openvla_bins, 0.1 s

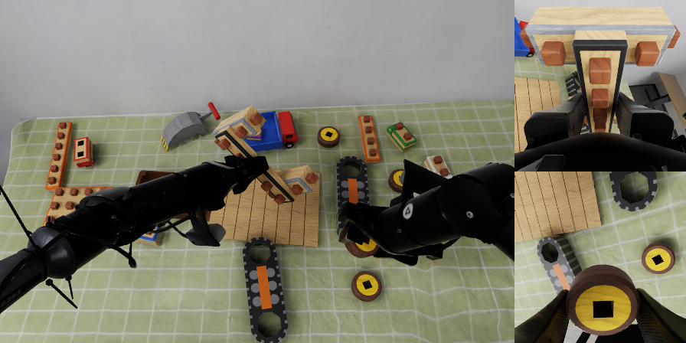R 156 103 554, -28 36 89, 91 40 12, 51. L -6 -6 586, 78 -29 56, 54 -14 -83, 31. Camera 711, -5 -54 -84

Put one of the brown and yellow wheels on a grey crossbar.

126 123 124 130 125 133 96 128 128 128 128 128 128 45
